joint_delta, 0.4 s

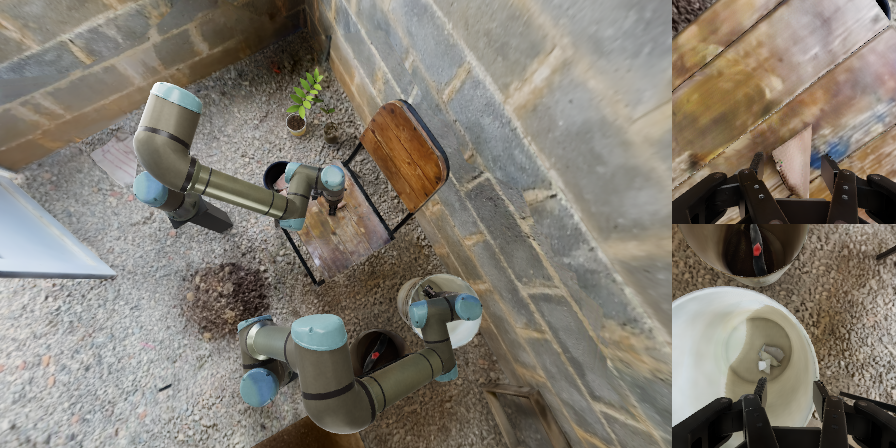R joints 68 -56 92 -126 -90 -33, 654 -508 462, -1 2 -100, -19 98 2, 50. L joints 45 -58 95 -129 -92 -5, 541 25 464, -1 -2 -100, 63 77 -2, 61. Camera 387 -241 1620, 10 16 -98, 84 -54 -1

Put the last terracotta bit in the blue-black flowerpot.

R500500500500500500501 L499507503491500500501
